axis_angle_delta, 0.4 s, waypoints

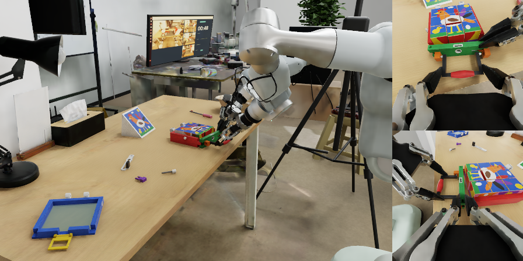R 565 -63 37, 18 80 -57, 98 -22 0, 14. L 529 -4 16, 67 -16 -73, -22 -98 1, 86. Camera 121 1120 484, 40 -86 -33, -91 -42 0

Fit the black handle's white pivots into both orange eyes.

right position: 0.0 0.0 0.0; gripper: 0.0
left position: 0.2 0.5 0.1; rotation: 0.52 -0.86 0.01 0.2; gripper: 7.6
